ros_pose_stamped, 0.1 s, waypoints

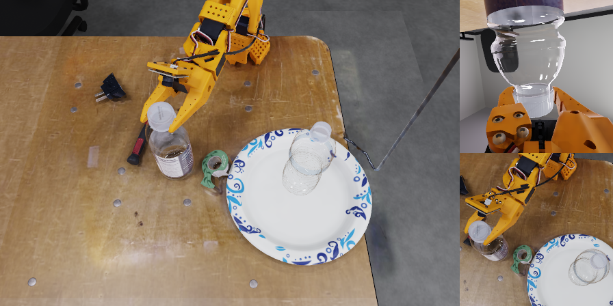R 282 -130 180, 90 -39 -19, 41 91 6, 38. Camera 545 -36 601, -45 0 -89, 0 100 0
pose: {position: {x: 0.2816, y: -0.1300, z: 0.1797}, orientation: {x: 0.178, y: 0.752, z: -0.109, w: 0.625}}
gripper: {position: 0.0379}

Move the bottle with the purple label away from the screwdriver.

pose: {position: {x: 0.2870, y: -0.1269, z: 0.2098}, orientation: {x: 0.175, y: 0.747, z: -0.109, w: 0.632}}
gripper: {position: 0.0003}
